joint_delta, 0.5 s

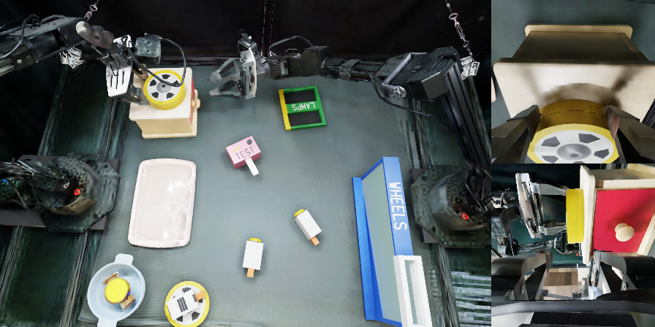R joints -40 49 -15 110 63 -38, 254 133 132, -31 95 -1, -1 -1 -100, 47. L joints 64 -16 39 -18 57 66, 235 297 132, 4 -33 -94, 99 11 1, 61. Camera -201 28 784, 36 2 -93, 4 -100 -1

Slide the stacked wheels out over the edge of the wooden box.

R497495504501500498501 L497507494497499499499
